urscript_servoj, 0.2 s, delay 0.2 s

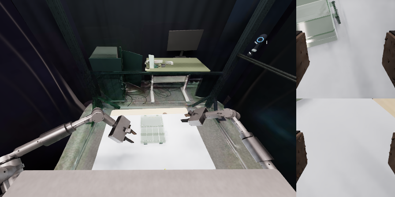R joints 102 -88 -80 -88 55 67 -49, 580 -290 122, 45 52 -73, 77 -64 2, 58. L joints 64 87 -55 -96 -60 68 52, 424 108 111, -9 -60 -80, -97 22 -5, 52. Torso joints 170. Base. Camera 79 2 773, 75 0 -66, 0 -100 0
servoj([1.7717, -1.5380, -1.3891, -1.5299, 0.9632, 1.1653, -0.8610]) # right
rq_move(64) # right
servoj([1.1181, 1.5169, -0.9560, -1.6717, -1.0409, 1.1894, 0.9023]) # left
rq_move(86) # left
set_torso([0.170])
set_base([0.000, 0.000, 0.0000])

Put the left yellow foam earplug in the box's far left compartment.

servoj([1.7756, -1.5015, -1.4336, -1.5346, 1.0815, 1.2619, -1.0132]) # right
rq_move(90) # right
servoj([0.8769, 1.6701, -0.8012, -1.5121, -1.1347, 1.3511, 1.0538]) # left
rq_move(116) # left
set_base([0.000, 0.000, -0.0002])
